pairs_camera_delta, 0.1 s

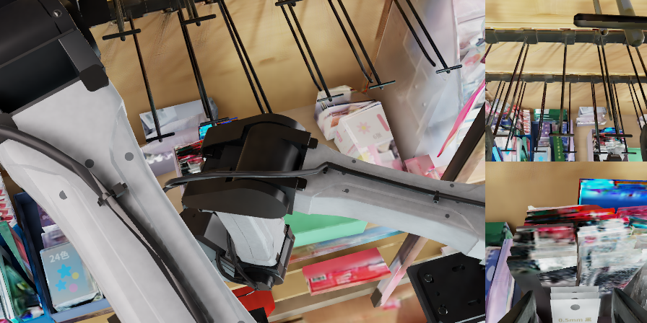R -57 44 1080, -24 -56 79, 96 -25 12, 52. L -192 -149 538, -24 -45 86, 96 -26 14, 98. Camera 1227, 0 -47 -88

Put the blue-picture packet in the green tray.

R: rotation rx=+0.1 ry=+0.6 rz=+0.2 grip=-7 | L: position x=+0 y=+0 z=+0 rotation rx=+0.1 ry=+0.0 rz=+0.0
